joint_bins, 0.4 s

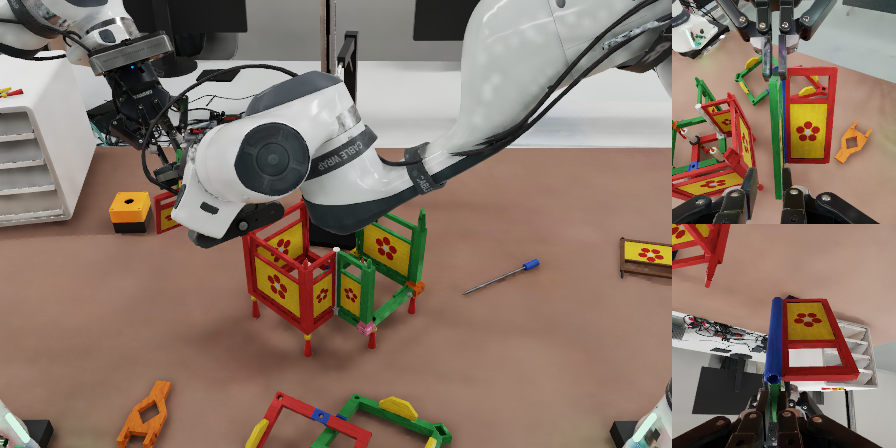R joints 95 18 -16 -101 -74 139 -82, 242 210 382, 76 45 -47, -53 84 -6, 7. L joints -41 -10 20 -126 -33 95 136, 330 260 345, -51 -46 -73, -58 81 -11, 20. Camera -502 0 817, 81 -1 -59, 0 -100 1

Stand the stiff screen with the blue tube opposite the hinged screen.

127 124 133 155 172 93 99 0 130 131 124 158 143 102 77 62
